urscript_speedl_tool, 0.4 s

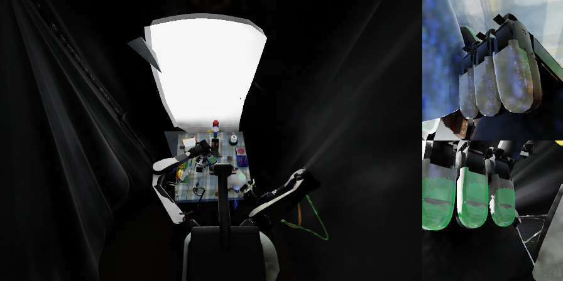R 111 1105 459, -59 76 27, 48 60 -64, 35, tips 49 108 69, 59 54 81, 27 85 -5, 45 78 -12, 57 80 -32. L 14 1197 568, 80 59 -9, -51 76 41, 70, tips 33 -122 76, 39 -28 84, 18 -76 6, 34 -76 -8, 49 -75 -21. Camera 1256, 0 84 55, 100 0 0

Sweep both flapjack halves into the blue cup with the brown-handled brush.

speedl(in_tool([0.023, 0.065, 0.017, -0.31, -0.28, 0.51]), a=5) # right
rq_move(168) # right
set_thumb([0.000, 0.000, 0.000]) # right
set_index([0.000, 0.000, 0.000]) # right
set_middle([0.000, 0.000, 0.000]) # right
set_ring([0.000, 0.000, 0.000]) # right
set_little([0.000, 0.000, 0.000]) # right
speedl(in_tool([0.000, 0.000, 0.000, 0.00, 0.00, 0.00]), a=5) # left
rq_move(184) # left
set_thumb([0.000, 0.000, 0.000]) # left
set_index([0.000, 0.000, 0.000]) # left
set_middle([0.000, 0.000, 0.000]) # left
set_ring([0.000, 0.000, 0.000]) # left
set_little([0.000, 0.000, 0.000]) # left
